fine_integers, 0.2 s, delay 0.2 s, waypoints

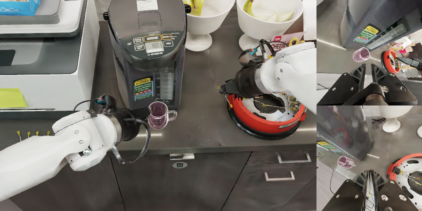R 552 -198 155, 43 41 -80, 38 -89 -25, 0. L 473 22 155, 59 -51 -62, 5 -75 66, 13. Camera 17 12 869, 57 -3 -82, -6 -100 0
55168,-19848,15541,-26481,-4373,-7345,5,47275,2185,15545,23295,3425,7446,1280

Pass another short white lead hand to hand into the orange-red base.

58668,-25154,15593,-27395,-7305,-8419,0,48417,11656,13160,25168,2336,7832,1297
